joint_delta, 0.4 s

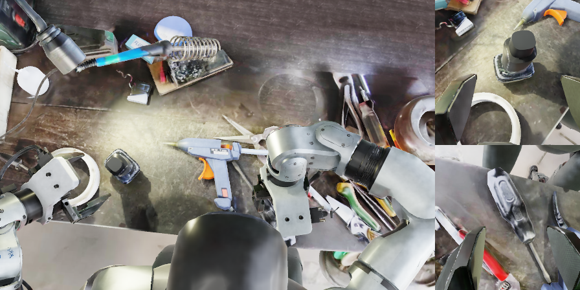R joints -98 -51 81 -10 19 -41 92, 153 -67 83, -40 -8 -91, -25 97 3, 53. L joints 38 53 66 -39 -40 41 -71, 152 240 110, 51 -55 -66, -74 -68 0, 74. Camera 104 27 885, 16 2 -99, 14 -99 0

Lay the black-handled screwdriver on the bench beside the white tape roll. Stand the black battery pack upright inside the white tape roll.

R466598558434411375503501 L502498505500487498506501
